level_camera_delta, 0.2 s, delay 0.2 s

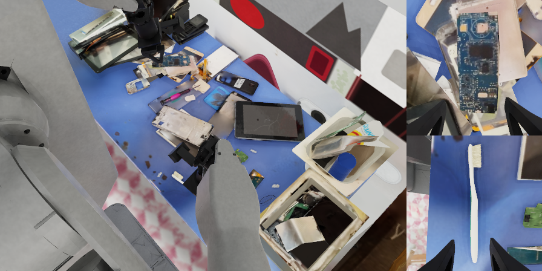R 5 862 367, -12 99 12, 65 -1 76, 37. L -134 866 816, 22 98 1, 12 -1 -99, 61. Camera 939, 0 86 52, 100 0 0

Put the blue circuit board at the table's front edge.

R494544506490499491499 L493516493499501500499
